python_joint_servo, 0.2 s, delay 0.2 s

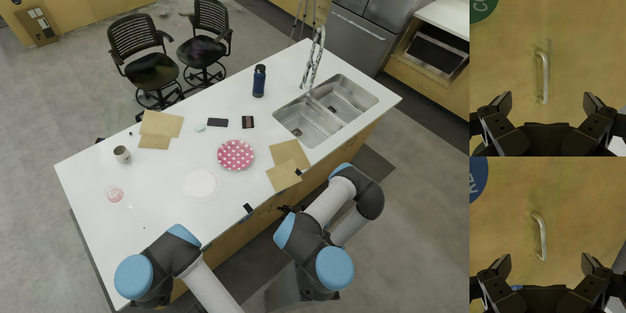R joints -228 16 92 -165 -38 -23, 436 -298 -206, 36 77 -52, -48 -33 -82, 85. L joints -319 20 109 -164 -95 -86, 72 214 -201, 56 60 -56, -47 -33 -82, 85. Camera -127 4 1338, 55 -2 -84, -4 -100 0
right.servo_j([-3.985, 0.280, 1.602, -2.882, -0.666, -0.394])
right.gripper.move(0.085)
left.servo_j([-5.561, 0.350, 1.910, -2.861, -1.652, -1.508])
left.gripper.move(0.085)

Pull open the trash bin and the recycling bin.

right.servo_j([-3.926, 0.325, 1.561, -2.955, -0.636, -0.310])
right.gripper.move(0.029)
left.servo_j([-5.578, 0.418, 1.893, -2.913, -1.666, -1.517])
left.gripper.move(0.031)
